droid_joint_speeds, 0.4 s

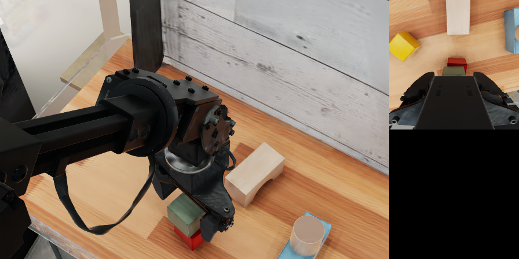R joints -1 5 38 1 47 12, 253 -11 57, 1 -1 -100, -26 -97 1, 54. Camera 16 -159 609, 47 28 -83, 52 -86 0

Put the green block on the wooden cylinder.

[-0.02, 0.03, 0.01, 0.03, -0.03, -0.03, 0.79]
